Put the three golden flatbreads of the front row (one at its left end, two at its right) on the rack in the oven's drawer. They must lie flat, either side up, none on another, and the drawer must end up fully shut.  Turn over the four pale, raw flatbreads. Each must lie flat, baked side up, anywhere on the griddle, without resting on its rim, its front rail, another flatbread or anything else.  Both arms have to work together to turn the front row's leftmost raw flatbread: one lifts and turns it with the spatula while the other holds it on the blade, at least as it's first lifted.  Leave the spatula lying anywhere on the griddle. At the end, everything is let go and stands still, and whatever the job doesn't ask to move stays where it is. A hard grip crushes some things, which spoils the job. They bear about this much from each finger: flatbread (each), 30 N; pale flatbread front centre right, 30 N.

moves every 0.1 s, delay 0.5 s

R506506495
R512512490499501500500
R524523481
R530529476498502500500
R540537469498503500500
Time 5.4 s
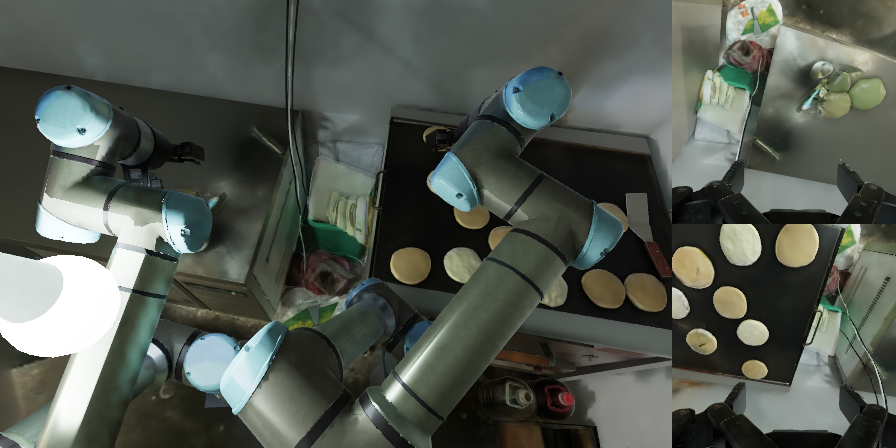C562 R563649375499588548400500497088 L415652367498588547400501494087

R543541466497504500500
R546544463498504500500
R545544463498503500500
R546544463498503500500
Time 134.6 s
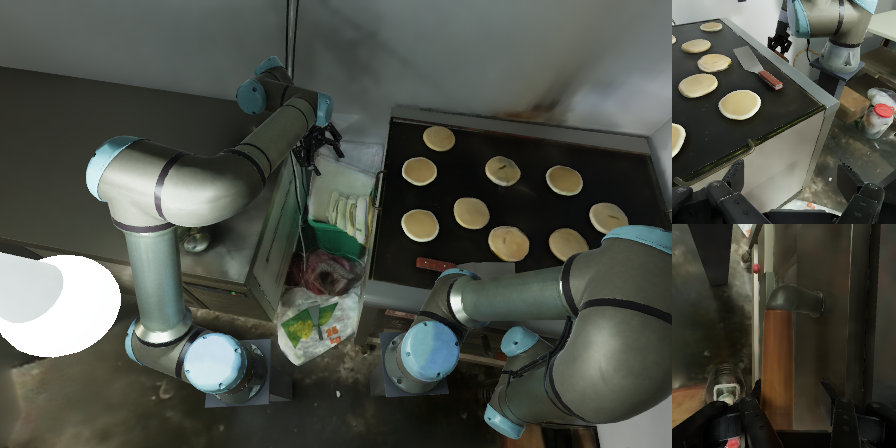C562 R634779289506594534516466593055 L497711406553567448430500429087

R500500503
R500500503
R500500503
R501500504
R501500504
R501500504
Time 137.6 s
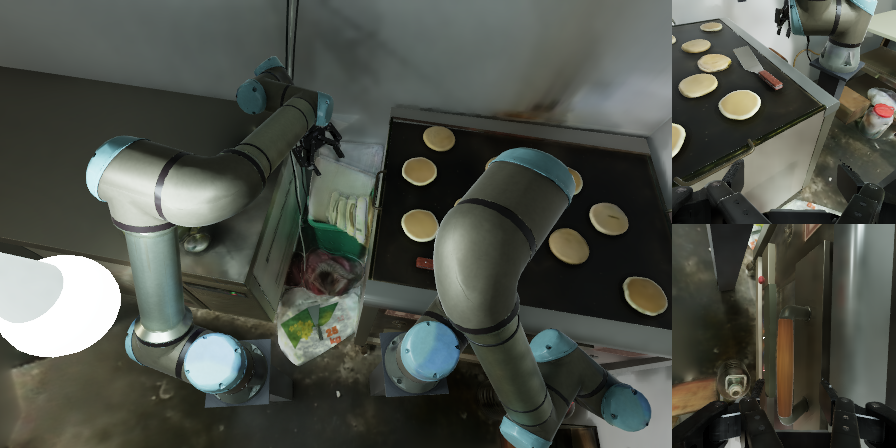C562 R631751278506594534516465592055 L497711406553567448430500429087

hold
hold
hold
hold
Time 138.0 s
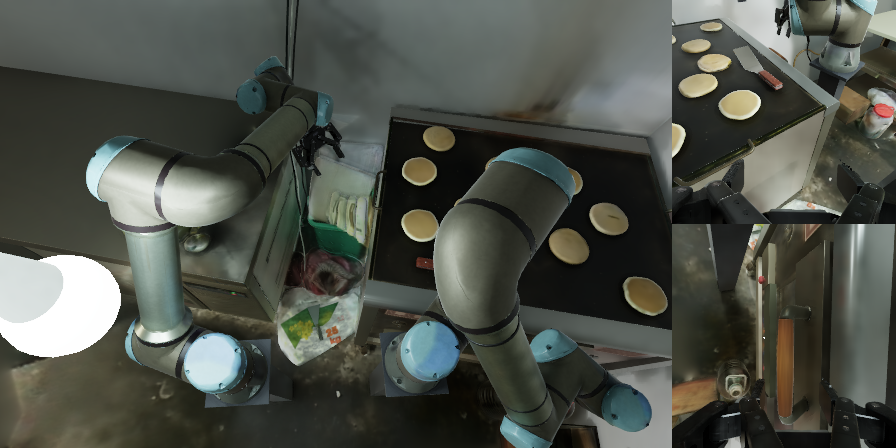C562 R632751278506594534516465592055 L497711406553567448430500429087

hold
hold
hold
hold
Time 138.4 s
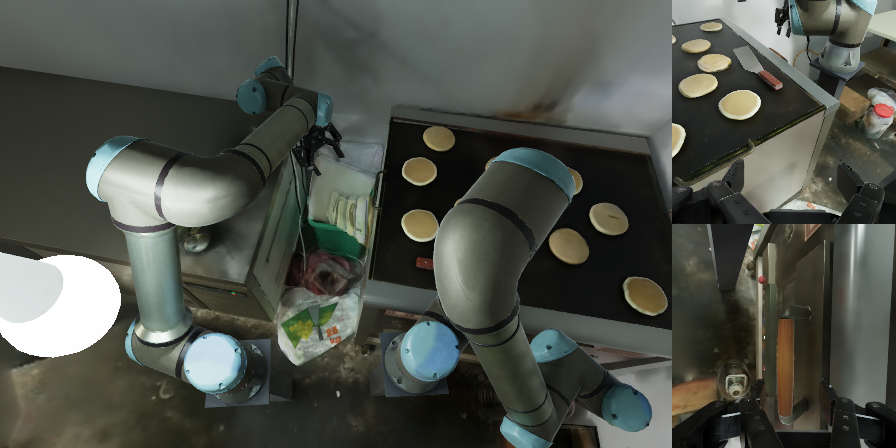C562 R632751278506594534516465592055 L497711406553567448430500429087

done
